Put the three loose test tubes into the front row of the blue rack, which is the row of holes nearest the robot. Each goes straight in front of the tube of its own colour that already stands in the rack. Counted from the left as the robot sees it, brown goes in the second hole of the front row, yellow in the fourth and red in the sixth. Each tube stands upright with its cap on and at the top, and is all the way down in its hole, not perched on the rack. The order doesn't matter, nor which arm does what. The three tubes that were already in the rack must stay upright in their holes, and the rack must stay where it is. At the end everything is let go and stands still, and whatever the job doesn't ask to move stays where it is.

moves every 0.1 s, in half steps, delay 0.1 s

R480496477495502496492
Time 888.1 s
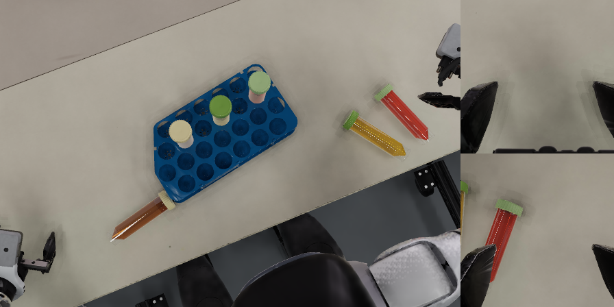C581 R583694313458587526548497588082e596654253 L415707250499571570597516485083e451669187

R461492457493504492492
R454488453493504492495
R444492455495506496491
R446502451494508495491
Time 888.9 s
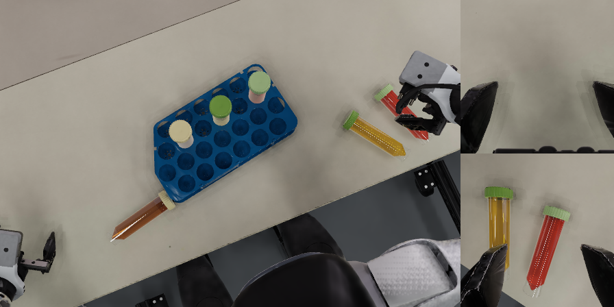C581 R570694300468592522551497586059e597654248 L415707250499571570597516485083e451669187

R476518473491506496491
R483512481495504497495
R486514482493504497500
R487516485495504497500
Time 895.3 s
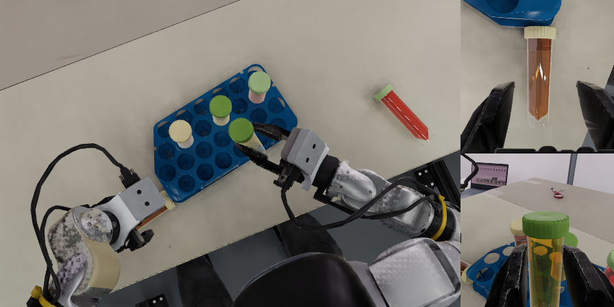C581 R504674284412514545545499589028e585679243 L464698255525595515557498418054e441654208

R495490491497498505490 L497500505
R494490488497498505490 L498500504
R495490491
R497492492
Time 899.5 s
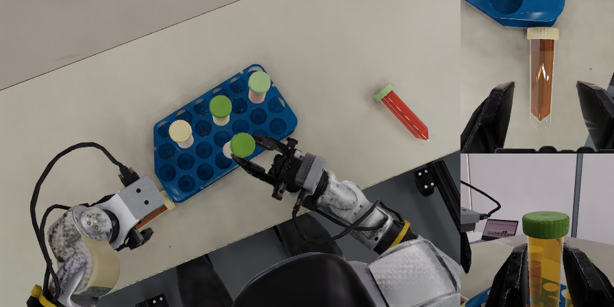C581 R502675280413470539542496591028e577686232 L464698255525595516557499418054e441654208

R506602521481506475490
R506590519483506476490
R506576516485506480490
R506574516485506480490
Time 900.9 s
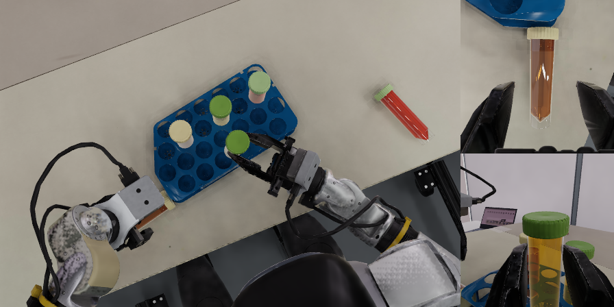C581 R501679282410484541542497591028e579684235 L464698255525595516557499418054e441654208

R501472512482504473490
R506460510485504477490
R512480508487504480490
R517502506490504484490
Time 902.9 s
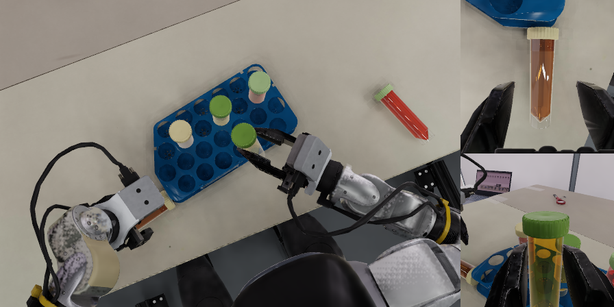C581 R505673282410509543543499590028e587677241 L464698255525595516557499418054e441654208

R489516508501502503490
R476534517
R472538517
R475536510
R484526506
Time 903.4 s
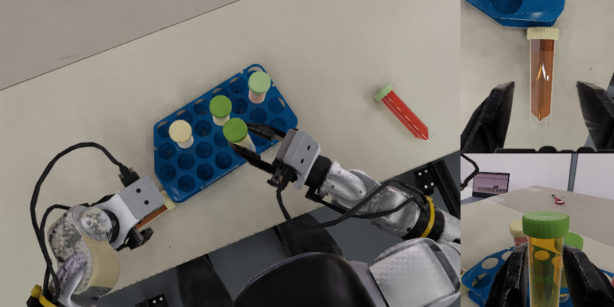C581 R501678285411507544544500590028e584680242 L464698255525595516557499418054e441654208

R489520504
R496522498501500503490
R503530495502500505490
R511532492506500512490
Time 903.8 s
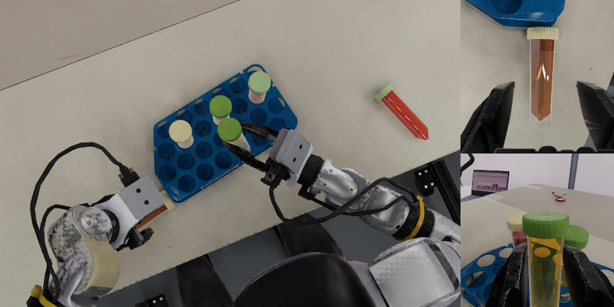C581 R500683285411507545545500589028e582682241 L464698255525595516557499418054e441654208

R512524490510500516490
R512518490512500517490
R508514488509498513490
R507512490507498512490
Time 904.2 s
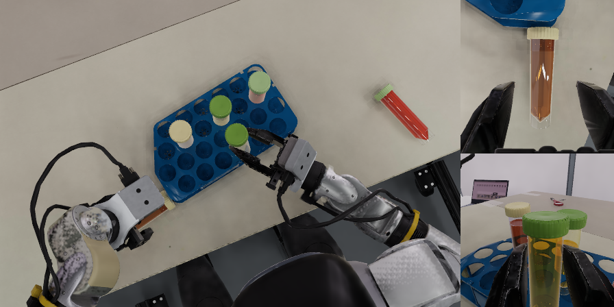C581 R502687284411496545545500589028e581683236 L464698255525595516557499418054e441654208

R504512491507498512490
R504514491507500512490
R505516489506500512490
R503512490505498509490
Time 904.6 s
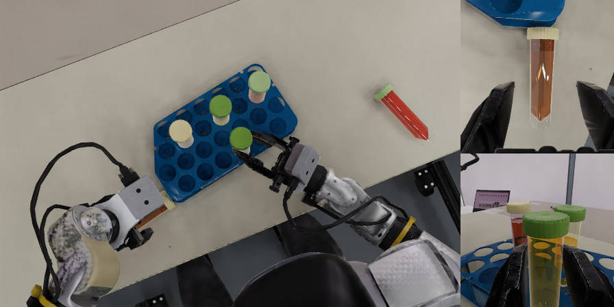C581 R503689284412488545546499589028e579684234 L464698255525595516557499418054e441654208

R500508491
R497502492
R496500494
R496500494
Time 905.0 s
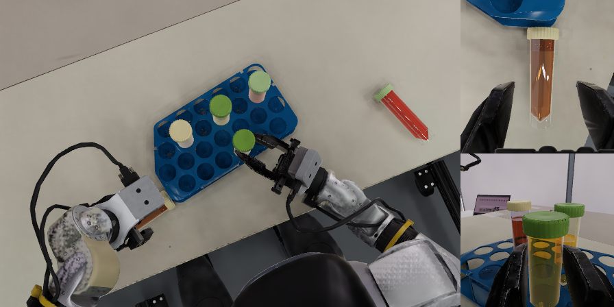C581 R504689284412485545545499589028e578685233 L464698255525595516557499418054e441654208

R496500494
R497500496
hold
hold
R499500497500500500517 L510518507497500505492
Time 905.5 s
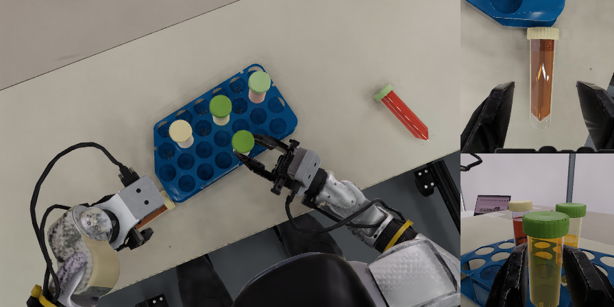C581 R504689283412485545545499589028e578685233 L464698255525595516557499418054e441655209

R498500499500500500517 L521538517492502512492
R500502500500500500512 L519550516490502515495
L509552509488500516500
R520494496495500493500 L501546503491498514500
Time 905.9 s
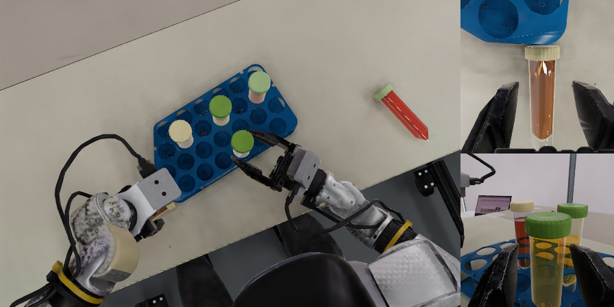C581 R503689283412485544545499589043e579684233 L468705258520597511555498417047e442658216

R537488492491502487500 L500538504493498510500
R545478495487502480506 L499530502497498505500
R543474503485502477506 L499524502
R539472512484502474507 L499514502501500503488
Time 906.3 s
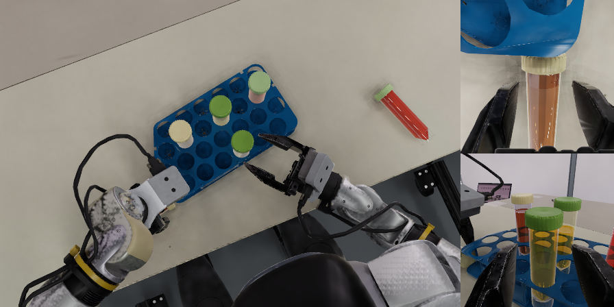C581 R510688281410499544544499590049e587677232 L469711258517598508556498417047e444661219

R537472520484502472500 L501506503501500503488
R533472532483502472505 L499504502501500503474
R530472539483502472500 L499502502502500501479
R526474557486498473500 L499500502500502500488
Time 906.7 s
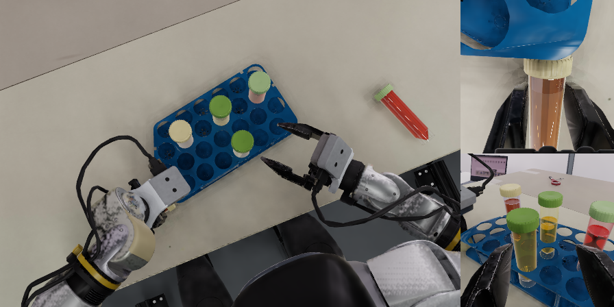C581 R516684285412520543543500590055e594666238 L469712259516598509556498417028e444661219

R525476572490496475500 L499500502500502500488
R521480566494498484500 L500500500500502500488
R539490566494502484506 L487476494510504494490
R553494566495500482506 L476452486517506488490
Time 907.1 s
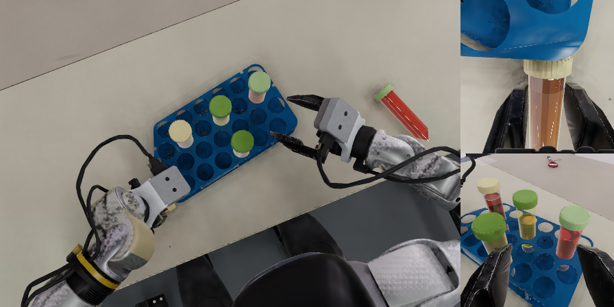C581 R520682294414534537540500592058e596658247 L468711258516598510556499417028e444660216

R549492559499500484500 L482448487516506486490
R552492552498500486500 L500434496519508483490
R560492547500498487500 L502424496520508481490
R566496548499498484500 L498418490520506481490
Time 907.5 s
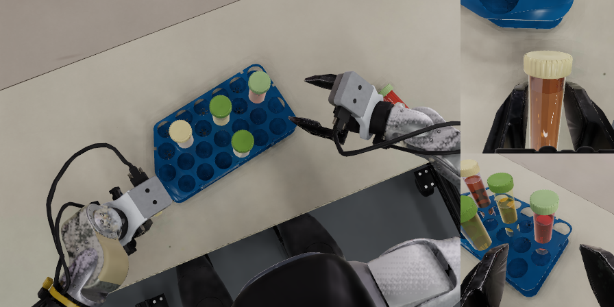C581 R528683300416544533536500593061e597653250 L463701256524595519554503416028e441656207

R570498543501498485506 L526424506524506478490
R574498540502498481506 L554432517526504475490
R571498537502498483500 L559444520523502476490e499502502
R574498536502496481500 L558458517518496476490e501514507
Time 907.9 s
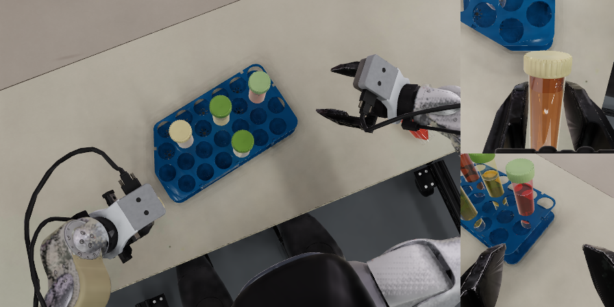C581 R540686304420554527533501594066e597650251 L470690258536587532553509415028e441655203

R580502532502496479500 L562466519519494474490
R570498530504498482500 L553476519516494477490
R572502526503498479506 L545480517515492478490
R577504524502496479506 L545482522516488477490
